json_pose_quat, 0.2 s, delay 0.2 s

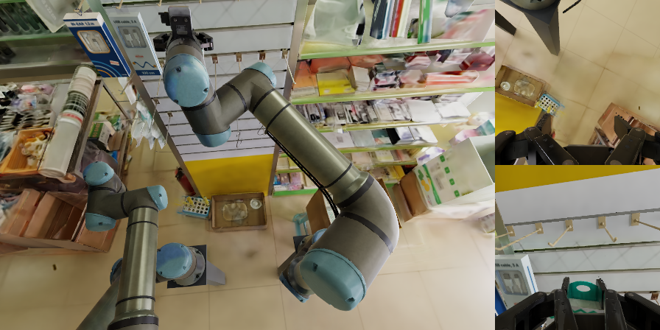R 483 130 1865, 94 13 -30, 10 -99 -12, 39. L 222 479 1320, -1 15 -99, -40 91 14, 87. Camera -123 9 2245, 47 -3 -88, -9 -100 -2
{"right": {"position": [0.483, 0.130, 1.865], "rotation": [0.076, -0.807, -0.004, -0.586], "gripper": 0.039}, "left": {"position": [0.222, 0.479, 1.320], "rotation": [0.008, -0.203, 0.976, 0.073], "gripper": 0.087}}

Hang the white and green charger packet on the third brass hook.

{"right": {"position": [0.498, 0.178, 1.907], "rotation": [0.081, -0.790, -0.062, -0.604], "gripper": 0.000}}
